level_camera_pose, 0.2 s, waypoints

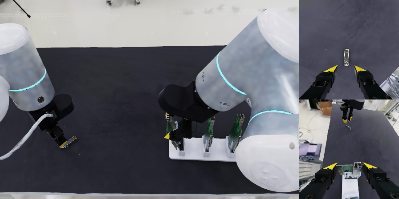R 40 539 393, -44 88 18, 9 -16 98, 63. L -308 642 423, 0 100 0, 70 0 -71, 42. Camera 696, -2 74 67, 100 3 0
R510635348456588518509484598063 L423661356500600500570500429042

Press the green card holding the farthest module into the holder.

R510635348456588517509485599046 L423661356500600500570500429043
